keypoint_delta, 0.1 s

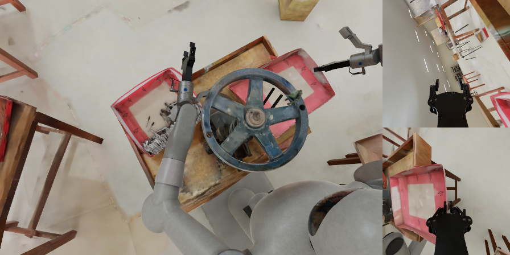R 578 990 469, -60 79 14, 74 48 47, 10. L -5 823 463, 7 3 100, -35 94 0, 62. Camera 1014, 0 98 20, 100 0 0

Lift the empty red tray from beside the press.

R497501500508504505493495495 L500500500499504500502496500
